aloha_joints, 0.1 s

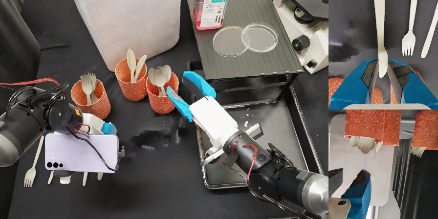R joints 38 73 -15 10 -40 -52, 348 -49 186, 83 52 -21, -53 85 -1, 31. L joints -20 79 -51 2 52 -57, 284 152 61, 24 -8 -97, 17 98 -3, 14. Camera 3 -7 715, 46 -1 -89, -7 -100 -3
[-0.345, 1.378, -0.889, 0.027, 0.914, -0.997, 0.10, 0.666, 1.272, -0.255, 0.178, -0.704, -0.901, 0.22]

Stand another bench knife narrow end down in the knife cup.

[-0.281, 1.219, -0.876, -0.157, 0.747, -0.748, 0.06, 0.674, 1.277, -0.256, 0.190, -0.696, -0.900, 0.21]
